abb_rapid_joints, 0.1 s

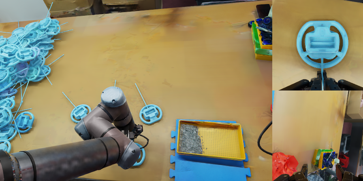R joints 57 -122 131 -146 -68 61, 470 -331 365, 76 -5 -64, 64 13 75, 60. L joints 54 -87 138 -140 -91 -46, 373 191 20, -1 -2 -100, -18 98 -2, 4. Camera 4 -14 839, 60 20 -77, 12 -98 -16
T_ROB_R: MoveAbsJ [57.5,-122.0,131.2,-145.5,-68.2,61.2], vmax, fine, tool0;
T_ROB_R: g_MoveTo 60.1;
T_ROB_L: MoveAbsJ [53.9,-87.3,137.9,-140.5,-91.3,-45.7], vmax, fine, tool0;
T_ROB_L: g_MoveTo 4.4;

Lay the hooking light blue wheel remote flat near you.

T_ROB_R: g_MoveTo 60.0;
T_ROB_L: MoveAbsJ [53.9,-87.7,137.8,-140.0,-91.3,-45.7], vmax, fine, tool0;
T_ROB_L: g_MoveTo 36.2;
